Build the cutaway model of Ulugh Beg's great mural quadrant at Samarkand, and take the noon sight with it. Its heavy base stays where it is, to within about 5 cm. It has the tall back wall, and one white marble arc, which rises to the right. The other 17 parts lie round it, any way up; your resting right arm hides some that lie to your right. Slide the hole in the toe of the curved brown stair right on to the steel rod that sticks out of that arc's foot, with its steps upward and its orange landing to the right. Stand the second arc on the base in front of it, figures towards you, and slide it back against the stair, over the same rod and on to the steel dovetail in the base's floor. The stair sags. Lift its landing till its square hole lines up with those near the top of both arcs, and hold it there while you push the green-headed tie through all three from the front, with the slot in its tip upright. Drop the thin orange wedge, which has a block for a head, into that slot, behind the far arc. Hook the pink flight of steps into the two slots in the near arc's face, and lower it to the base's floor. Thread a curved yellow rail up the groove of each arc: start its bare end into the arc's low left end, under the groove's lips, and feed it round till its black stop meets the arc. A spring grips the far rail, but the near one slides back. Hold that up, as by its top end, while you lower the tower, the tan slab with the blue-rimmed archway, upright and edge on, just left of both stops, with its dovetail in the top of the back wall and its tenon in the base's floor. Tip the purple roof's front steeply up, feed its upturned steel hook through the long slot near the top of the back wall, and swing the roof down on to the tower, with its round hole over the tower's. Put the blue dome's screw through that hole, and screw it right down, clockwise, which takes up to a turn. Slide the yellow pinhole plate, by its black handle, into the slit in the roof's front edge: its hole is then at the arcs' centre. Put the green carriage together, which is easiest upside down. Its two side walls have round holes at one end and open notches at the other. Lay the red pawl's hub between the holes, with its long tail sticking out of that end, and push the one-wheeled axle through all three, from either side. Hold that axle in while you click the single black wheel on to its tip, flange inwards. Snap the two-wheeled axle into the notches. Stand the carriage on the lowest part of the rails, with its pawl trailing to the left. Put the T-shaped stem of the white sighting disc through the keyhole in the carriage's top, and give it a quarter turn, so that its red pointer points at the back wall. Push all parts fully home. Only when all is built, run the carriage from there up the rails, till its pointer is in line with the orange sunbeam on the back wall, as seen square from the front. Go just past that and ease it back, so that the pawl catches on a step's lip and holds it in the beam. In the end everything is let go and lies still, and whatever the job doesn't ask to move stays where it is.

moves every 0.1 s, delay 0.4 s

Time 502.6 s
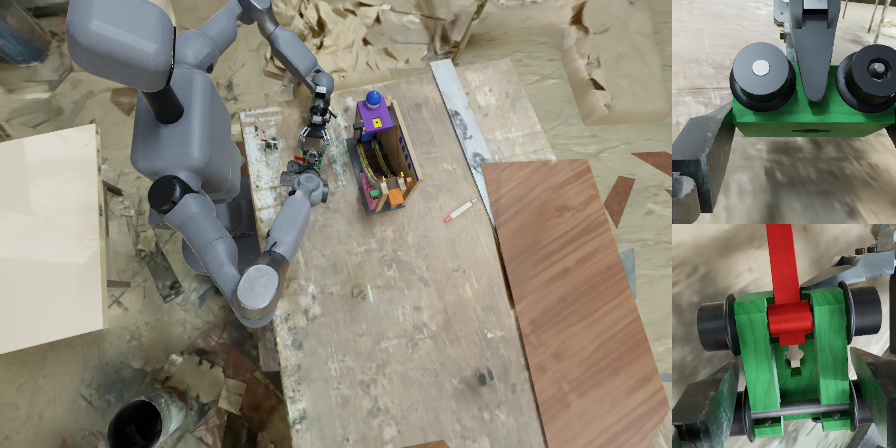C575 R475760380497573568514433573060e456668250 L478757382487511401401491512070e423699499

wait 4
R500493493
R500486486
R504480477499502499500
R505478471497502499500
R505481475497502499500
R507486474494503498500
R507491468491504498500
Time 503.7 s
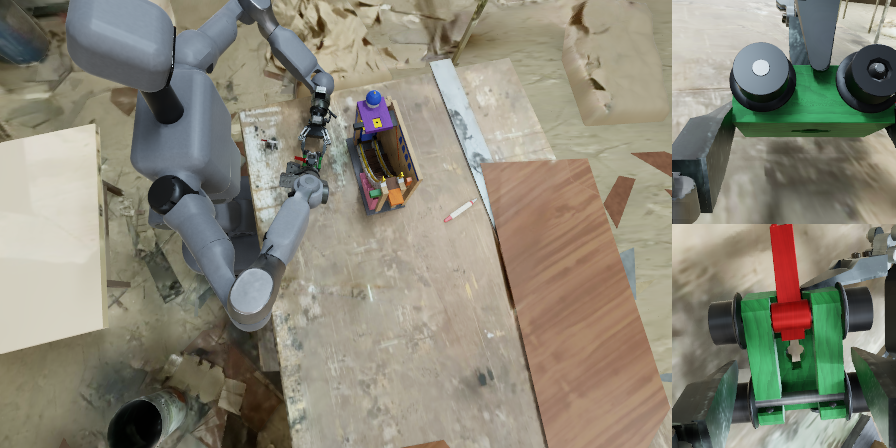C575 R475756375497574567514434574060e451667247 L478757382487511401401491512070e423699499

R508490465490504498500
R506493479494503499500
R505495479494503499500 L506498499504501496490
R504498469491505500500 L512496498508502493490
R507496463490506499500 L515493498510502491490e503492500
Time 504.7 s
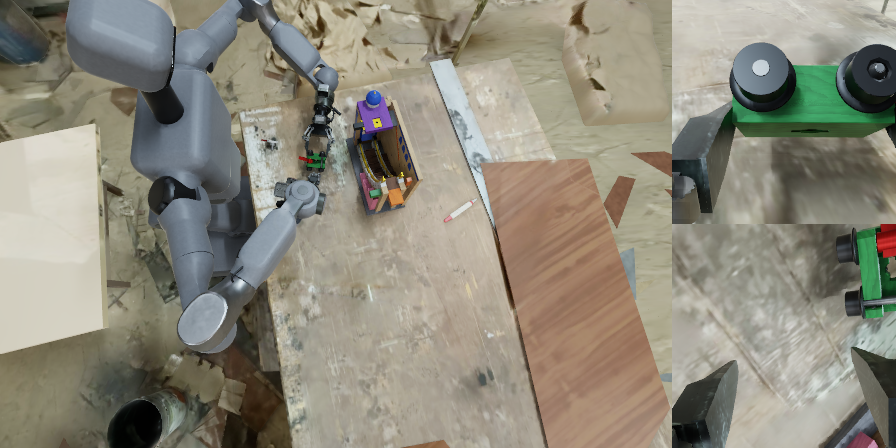C575 R480747347505589545521455587060e434663236 L483755381487522403401499513070e425696499

R502499478495503500500 L505497498505503495490
R499500469492503501500 L505500499508503493490
R499500463491504501500 L507496498509504491490
R501499478495503501500 L504496498506503495490
R501500493 L505497498508504493490
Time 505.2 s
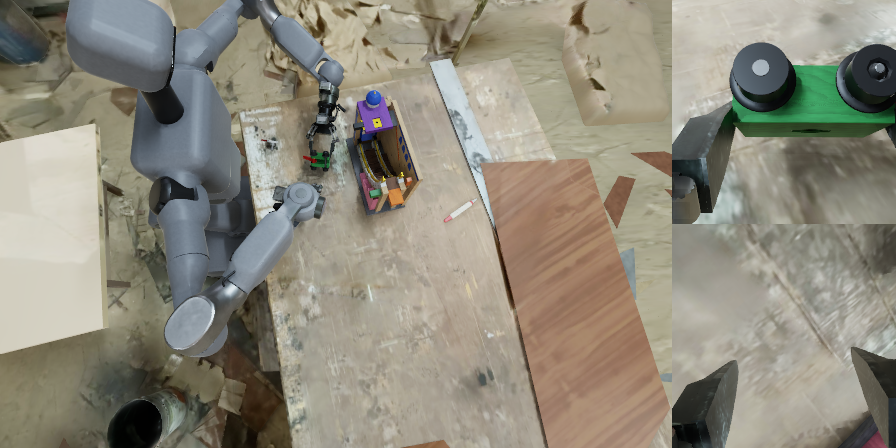C575 R481747333507595532527468591060e429662235 L486754381485535408402508518070e427693499

L506500499512506489490
L507496497514507487490
Re499494501 L506496497514507488490
Re499494501 L506497498514507488490
L506499499514508488490
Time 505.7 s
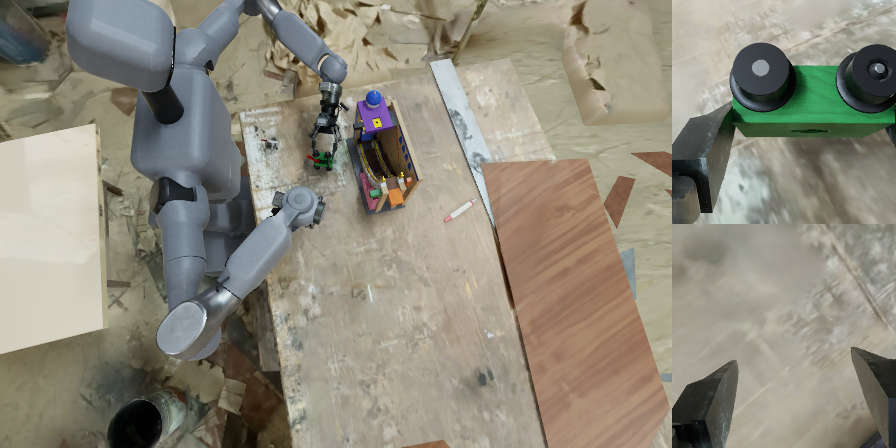C575 R481746324506597524530476592060e426663233 L489754380486552416406518527070e430689498

L506500500514508488490
L506500500514507488490
L506500501515507488490
L506500501515507488490
L507500501515507488490
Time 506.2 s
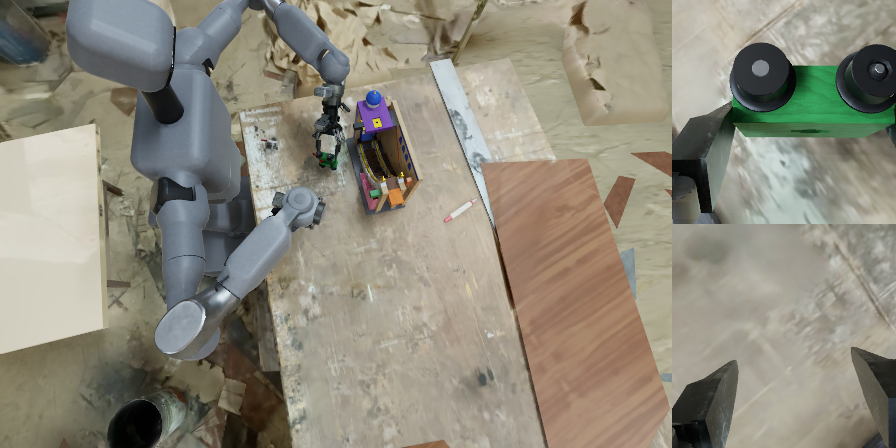C575 R481747324506597523531476592060e426662234 L492754380490574434415529545070e436681494

L507501502515506488490
L508499501515506488490
L508499501515506488490
L509498501515506487490
L509498501515506487490
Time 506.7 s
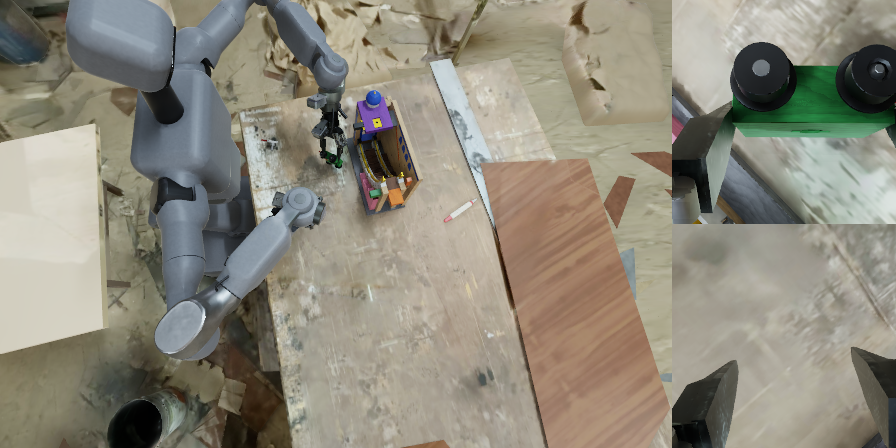C575 R481747324506597524531476592060e426662234 L496754381502590456428532561070e443673489

L509496499514506488490
L509496499514506487490
L510496499514505487490
Re500494501 L508496498515505487490
Re500494501 L509495497514505486490
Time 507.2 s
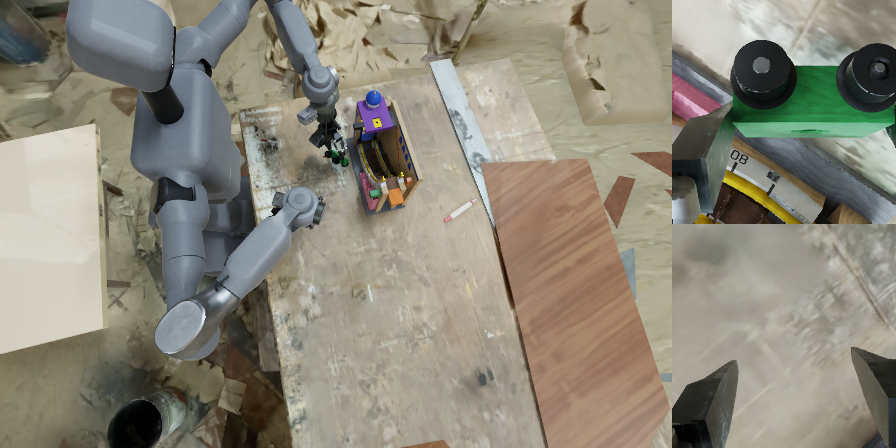C575 R481747324506597524531476592060e426662234 L501753381520596479442529576070e450663479

L509495497514506486490e514484470
L509495499514506487490e513484469
L508495498514506487490
L509495500514506486490
L509495501514506486490
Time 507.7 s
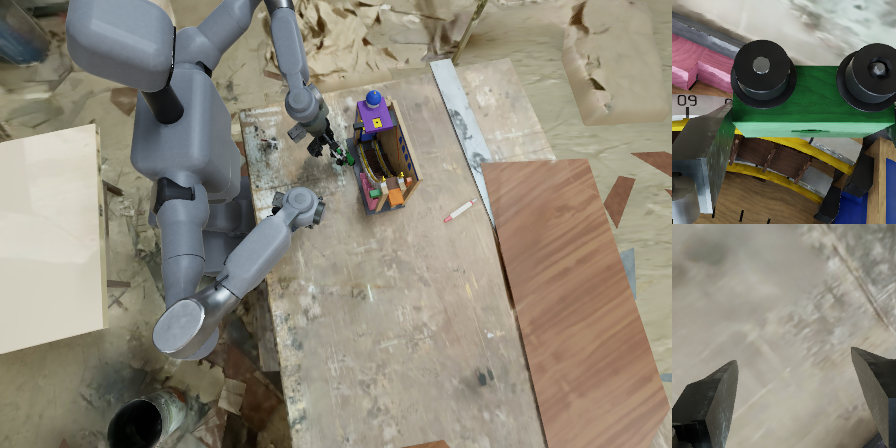C575 R481747324506597524531476592060e426661234 L506751380543590500455522587070e458653465

L510495503514505487490
L510495503513505488490
L508496504509504492490e505497482
L506497505507503494490e504502491
L505498504506502495490
